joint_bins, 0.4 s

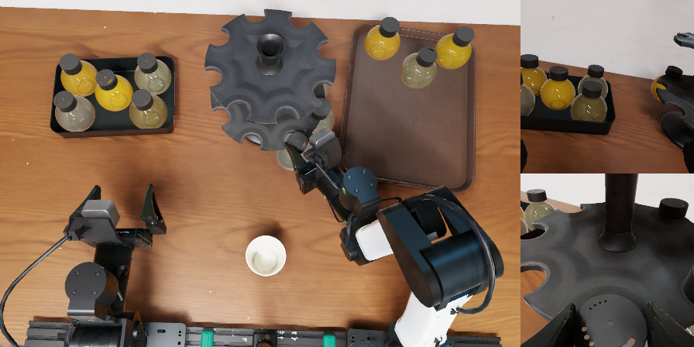R joints 25 112 25 76 -12 -2, 382 -51 111, 81 56 -17, 57 -82 0, 41. L joints 1 0 1 -7 1 -10, 243 252 193, 100 1 -8, 2 -99 16, 93. Camera 37 26 905, 33 0 -94, 3 -100 2

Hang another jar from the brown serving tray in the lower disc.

129 133 136 126 129 128 97 128 128 128 128 128 128 253
